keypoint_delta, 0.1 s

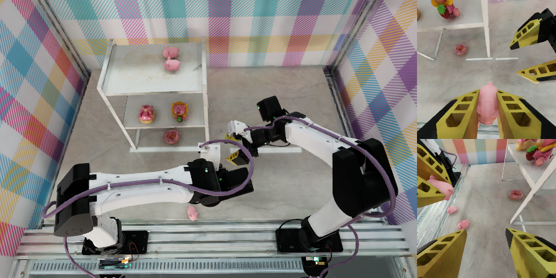R 56 719 372, -85 52 -10, -8 7 99, 62. L -12 685 294, -5 74 68, 100 5 1, 21. Camera 854, -1 87 50, 100 1 0

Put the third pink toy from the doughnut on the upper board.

R479519457518502472488490477 L447438538526509481536509496
